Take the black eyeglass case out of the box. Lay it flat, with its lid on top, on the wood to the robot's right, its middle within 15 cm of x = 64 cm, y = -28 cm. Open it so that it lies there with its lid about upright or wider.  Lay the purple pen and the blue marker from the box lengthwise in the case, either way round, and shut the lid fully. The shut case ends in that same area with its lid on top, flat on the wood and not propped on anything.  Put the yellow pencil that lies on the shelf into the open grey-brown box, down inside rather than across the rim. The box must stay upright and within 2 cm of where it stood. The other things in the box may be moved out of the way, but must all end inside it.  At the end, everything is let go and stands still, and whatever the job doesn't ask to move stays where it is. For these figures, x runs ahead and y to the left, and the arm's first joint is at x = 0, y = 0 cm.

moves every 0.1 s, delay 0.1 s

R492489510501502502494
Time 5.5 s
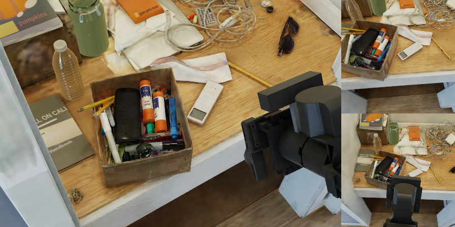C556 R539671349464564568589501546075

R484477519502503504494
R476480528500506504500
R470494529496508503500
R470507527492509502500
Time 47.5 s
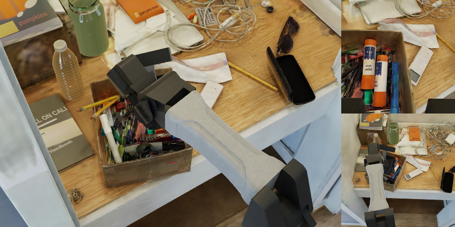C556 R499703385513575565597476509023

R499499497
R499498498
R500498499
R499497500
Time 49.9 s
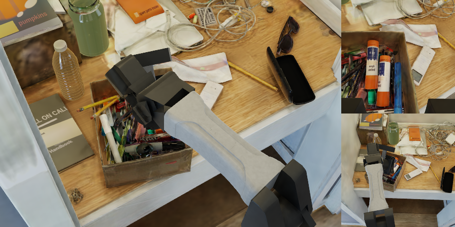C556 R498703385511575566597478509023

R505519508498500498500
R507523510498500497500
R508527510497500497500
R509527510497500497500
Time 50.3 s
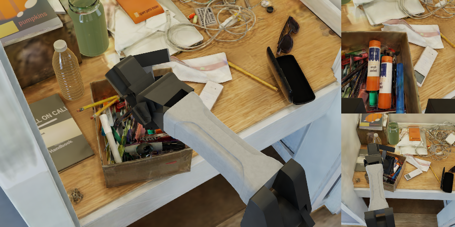C556 R497705387510575566597478510023

R510527509497501496500
R511529508497501496500
R510530509497500496500
R511528508497500496500
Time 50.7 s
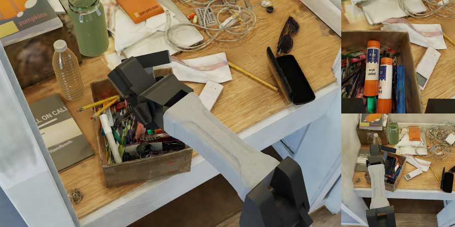C556 R497708389510575566597478510023

R511527507496500496500
R511527506496500496500
R510526506497500496500
R509523506497500497500
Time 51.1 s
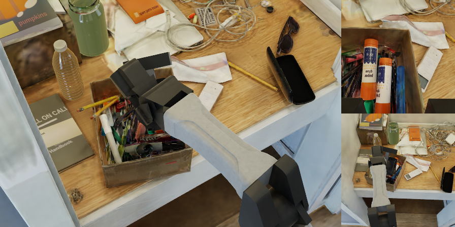C556 R498712390511575565597477510023

R510523505497501497500
R510523505497501497500
R510521504497501497500
R510518503497501497500
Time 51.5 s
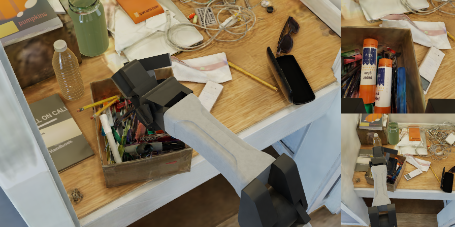C556 R498714391511575565597477510023

R509516503498500497500
R509516503498500497500
R509517502497501497500
R509513501497501497500
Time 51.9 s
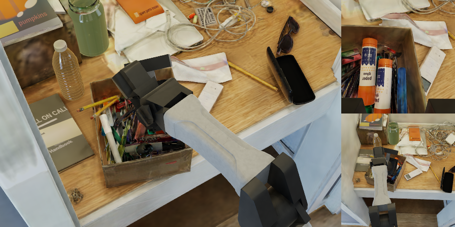C556 R499716392511575565597477511023

R506511500
R502509499
R500505498
hold
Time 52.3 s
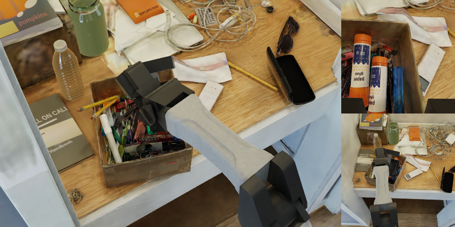C556 R501718392513576563596475510023

hold
R500498499
R500497499
R500497499
R500497500
R500497500
R500497500
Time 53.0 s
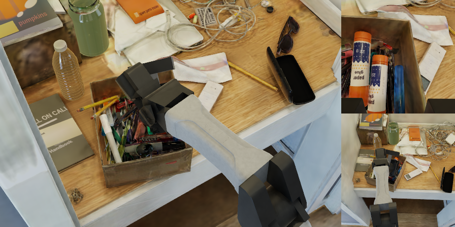C556 R501719392513577562596475511023

R500497501
R500497501
R500497501
R500497501
R500497502
R500497502
R500497502
R499498502
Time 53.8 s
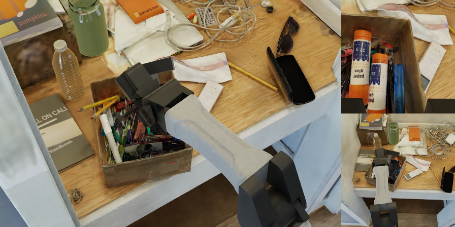C556 R501719391513577562596474511023

R500498502
R500498502
R500498502
R499498502501500500477
R500498502501500500477
R498499501501500501488
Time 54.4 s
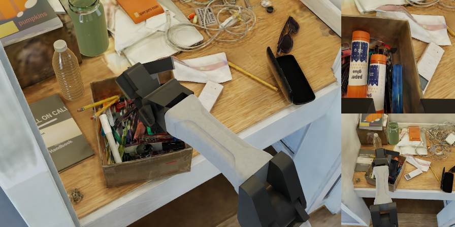C556 R501719392514577563596474510013

R498501500500500501488
R499501500500500501488
hold
hold
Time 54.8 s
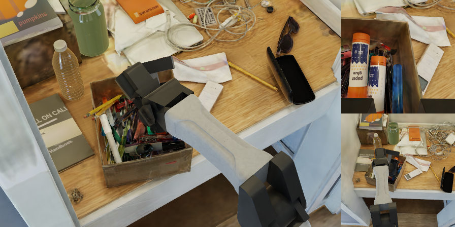C556 R501718392514576563596474510013

R499501498
R500501498
R500501498
R500502498
R500500498
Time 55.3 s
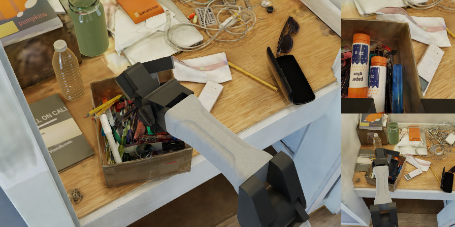C556 R501719392514576563596474510013

R499499499
R499499499
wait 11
R499476502503500503490
R497454504507500506490
R496429505511500510490
R496408508515500512490
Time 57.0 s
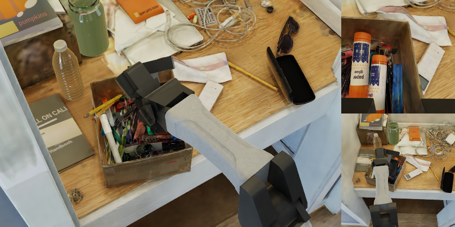C556 R500715392511576564597477511013

R499422508514501510490
R503428508513501509490
R508435507511502508490
R517448514509501507490
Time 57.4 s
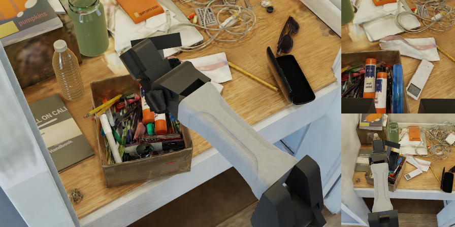C556 R500696392504571571598485509013

R525454521507500507490
R534469527505499506490
R537486529502498504490
R535498526499496501490
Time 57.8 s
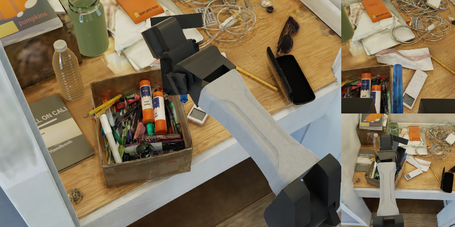C556 R508687400499568574600494507013

R533503524498495501490
R531502525500494502490
R531504526501494502490
R535502523501493501490
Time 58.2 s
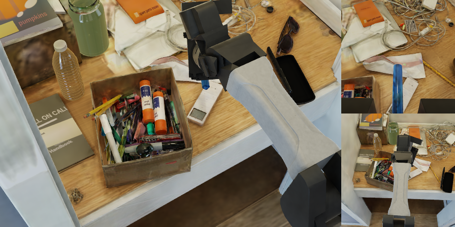C556 R517689407495569572600497510012

R537495523502493502490
R537492522503493502490
R537488523505493502490
R538489521505493502490
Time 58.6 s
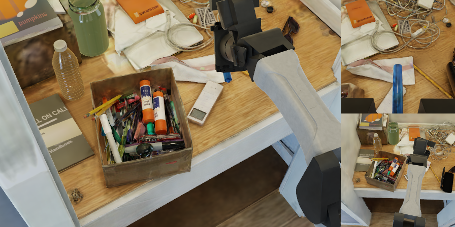C556 R531693416489569571599502514012

R538489519505493501490
R539488518506493501490
R540487518507493501490
R541488516507493501490
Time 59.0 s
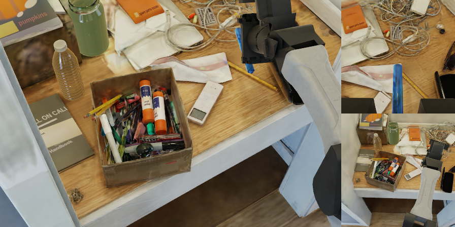C556 R542693422483567572598505518012

R528487510506494500490
R529485509507495499490
R532483510508494499490
R537481511509494499490
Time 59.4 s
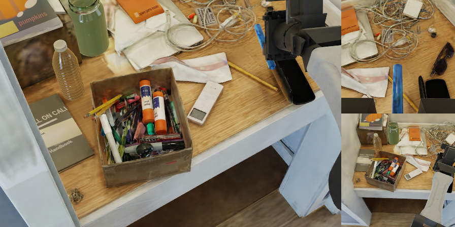C556 R554695427478564574597508523012

R531482509508495499490
R536485508508496498490
R536487508508496498490
R534488507508495498490
